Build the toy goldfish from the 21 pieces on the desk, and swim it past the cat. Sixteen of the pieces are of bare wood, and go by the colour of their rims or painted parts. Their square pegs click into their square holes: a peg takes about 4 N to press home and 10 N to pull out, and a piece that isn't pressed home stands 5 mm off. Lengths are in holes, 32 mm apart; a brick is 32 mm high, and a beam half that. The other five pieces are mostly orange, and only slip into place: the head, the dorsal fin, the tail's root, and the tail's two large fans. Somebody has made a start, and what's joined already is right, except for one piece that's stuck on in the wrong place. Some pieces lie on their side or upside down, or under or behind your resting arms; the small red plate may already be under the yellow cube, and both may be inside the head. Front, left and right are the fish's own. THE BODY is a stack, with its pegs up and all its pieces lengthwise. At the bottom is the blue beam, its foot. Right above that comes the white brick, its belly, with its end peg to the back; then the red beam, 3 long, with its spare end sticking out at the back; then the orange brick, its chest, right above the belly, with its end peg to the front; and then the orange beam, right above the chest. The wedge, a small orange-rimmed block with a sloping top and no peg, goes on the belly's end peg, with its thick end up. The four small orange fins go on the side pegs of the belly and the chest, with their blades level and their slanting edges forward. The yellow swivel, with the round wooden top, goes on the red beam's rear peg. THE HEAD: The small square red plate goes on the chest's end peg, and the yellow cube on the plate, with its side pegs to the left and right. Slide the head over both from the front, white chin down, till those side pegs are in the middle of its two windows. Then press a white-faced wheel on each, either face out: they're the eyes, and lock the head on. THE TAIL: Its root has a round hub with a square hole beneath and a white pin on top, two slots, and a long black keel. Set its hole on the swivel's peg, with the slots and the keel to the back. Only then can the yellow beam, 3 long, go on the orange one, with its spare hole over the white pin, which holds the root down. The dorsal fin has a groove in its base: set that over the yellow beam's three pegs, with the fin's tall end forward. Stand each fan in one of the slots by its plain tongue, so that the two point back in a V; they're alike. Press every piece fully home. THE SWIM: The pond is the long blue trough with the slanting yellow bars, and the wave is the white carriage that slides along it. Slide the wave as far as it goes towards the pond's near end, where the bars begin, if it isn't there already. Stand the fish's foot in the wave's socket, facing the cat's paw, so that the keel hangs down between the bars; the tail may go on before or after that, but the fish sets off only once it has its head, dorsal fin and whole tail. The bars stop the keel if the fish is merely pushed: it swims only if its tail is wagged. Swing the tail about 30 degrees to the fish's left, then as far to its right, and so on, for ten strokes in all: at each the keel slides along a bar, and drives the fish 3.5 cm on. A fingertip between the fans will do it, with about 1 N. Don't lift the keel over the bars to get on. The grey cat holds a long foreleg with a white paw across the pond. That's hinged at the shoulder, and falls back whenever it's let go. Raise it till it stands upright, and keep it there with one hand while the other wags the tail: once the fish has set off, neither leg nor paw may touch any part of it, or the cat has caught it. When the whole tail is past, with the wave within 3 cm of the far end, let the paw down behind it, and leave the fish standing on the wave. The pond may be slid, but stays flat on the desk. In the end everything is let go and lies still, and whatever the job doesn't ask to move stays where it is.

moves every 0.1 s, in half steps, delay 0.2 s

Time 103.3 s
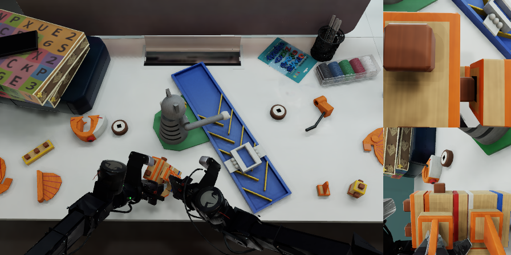C562 R482698321435538566547588496005 L475712321560568542579456458031

R499506497 L530482481498516487490
R501508498 L531482479498516489490
R501508498 L531482479498516489490
R500508500 L529484478498516489490
R499506502 L530482481500516487490
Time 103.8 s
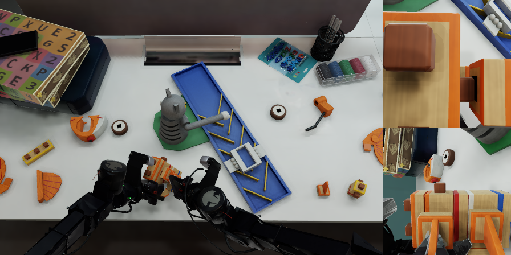C562 R482698321434537565546589497005 L475712321560568542579456458031

R497504501 L530482481500516487490
R496502499 L530482481500516487490
R497504497 L530482481500516487490
R499506497 L530482481498516489490
R498506499 L530482481498516489490
